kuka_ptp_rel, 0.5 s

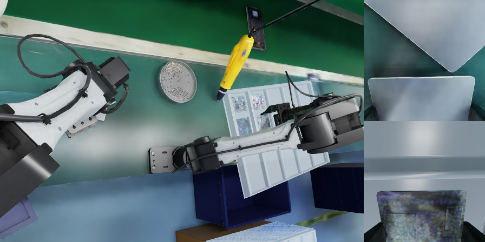R joints -74 119 86 -57 0 8, 109 -599 24, 0 1 -100, -99 -15 0, 57. L joints -49 80 37 -47 0 13, 127 81 13, 0 0 -100, -89 -45 0, 66. Camera 4 196 702, 13 -53 -84, -8 -85 53

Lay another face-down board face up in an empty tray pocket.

R: PTP_REL {A1 0.04, A2 0.01, A3 0.15, A4 0.02, A5 0.24, A6 0.04}
R: GRIP(51.8)
L: PTP_REL {A1 -0.36, A2 -0.36, A3 -0.28, A4 0.15, A5 -0.23, A6 -0.15}
L: GRIP(59.8)
